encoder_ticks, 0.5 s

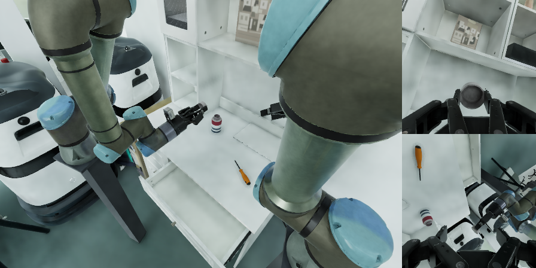R joints 70 -107 138 -97 -40 -77, 332 -203 434, 0 81 -59, -73 40 55, 88. L joints -1 -59 148 -113 25 6, 374 74 353, 90 -40 18, -44 -86 27, 44. Camera -261 -226 870, 65 31 -70, 43 -90 0
2849,834,3613,945,1589,1175,88,2040,1380,3731,766,2333,2114,44

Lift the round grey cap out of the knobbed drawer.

2849,834,3613,945,1589,1175,87,1896,1343,3797,866,2552,2113,4
